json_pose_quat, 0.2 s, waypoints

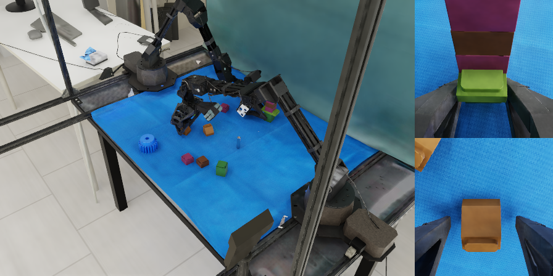R -89 107 19, -5 13 -99, -93 -36 0, 56. L 211 -23 19, 24 -87 -42, -96 -27 0, 31. Camera -711 -804 891, 48 60 -64, 78 -63 0
{"right": {"position": [-0.089, 0.107, 0.019], "rotation": [0.039, -0.823, 0.563, 0.055], "gripper": 0.056}, "left": {"position": [0.211, -0.023, 0.019], "rotation": [0.325, 0.670, -0.511, 0.429], "gripper": 0.031}}

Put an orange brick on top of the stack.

{"right": {"position": [-0.089, 0.107, 0.020], "rotation": [0.040, -0.823, 0.564, 0.058], "gripper": 0.017}, "left": {"rotation": [0.325, 0.671, -0.510, 0.429], "gripper": 0.016}}
